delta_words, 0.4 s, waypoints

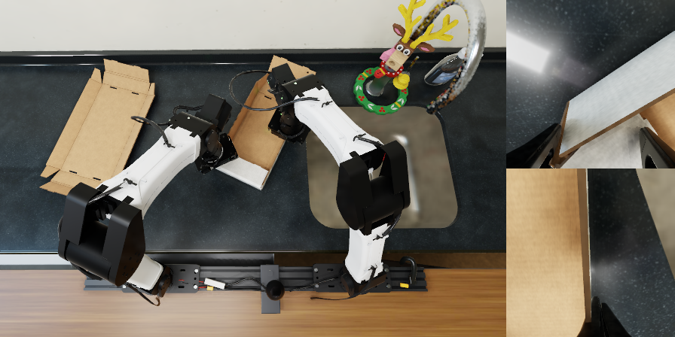R 90 731 295, -1 100 1, 90 1 -44, 2. L -96 725 223, 12 99 6, 91 -13 40, 58. Camera 780, -1 96 26, 100 1 0

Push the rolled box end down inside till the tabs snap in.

R down 8 near 1 cw 1 tipright 1 close 2 L right 8 down 2 near 5 tipnear 3 ccw 15 tipleft 3 close 12
